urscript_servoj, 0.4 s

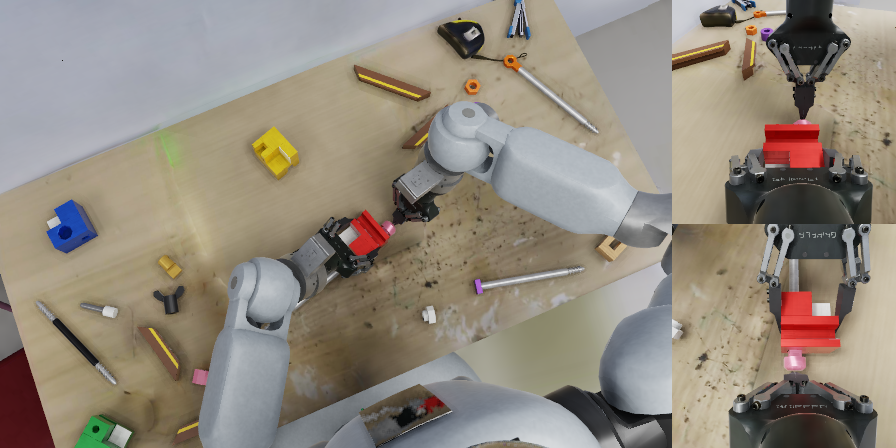R joints -45 46 -18 92 -22 -13 -72, 348 -171 28, -9 33 -94, 97 26 0, 0. L joints 69 -78 1 -93 23 30 49, 349 -111 38, 19 -68 -71, -96 -27 0, 66. Camera 145 41 1239, 20 -9 -98, -42 -91 0
servoj([-0.7876, 0.8080, -0.3224, 1.6133, -0.3788, -0.2249, -1.2629]) # right
rq_move(255) # right
servoj([1.2040, -1.3634, 0.0132, -1.6291, 0.4059, 0.5280, 0.8596]) # left
rq_move(90) # left

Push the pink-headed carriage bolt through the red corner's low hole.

servoj([-0.7532, 0.8019, -0.3848, 1.6235, -0.3487, -0.2543, -1.2304]) # right
rq_move(192) # left
